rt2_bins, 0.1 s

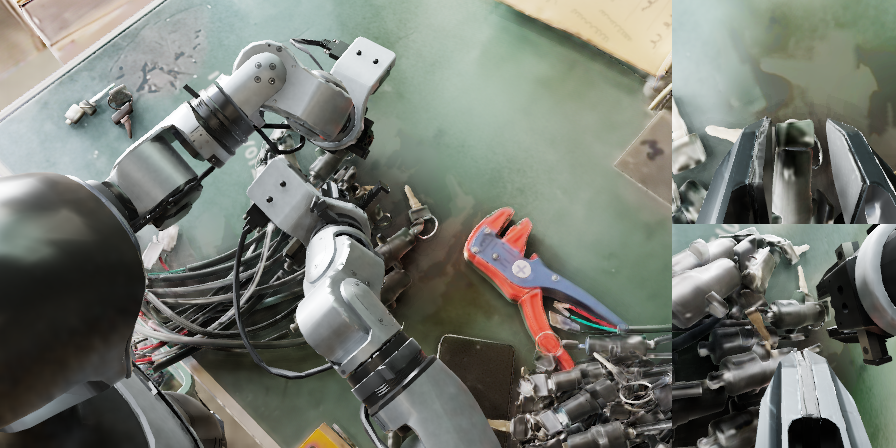R 322 73 64, 54 61 -58, 78 -10 61, 0. L 406 122 22, 43 11 -89, 21 -98 -2, 30. Camera 49 -199 758, 32 31 -90, 70 -72 0

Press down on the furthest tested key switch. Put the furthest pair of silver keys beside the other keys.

0 128 130 128 127 127 129 255 128 128 128 127 128 128 164
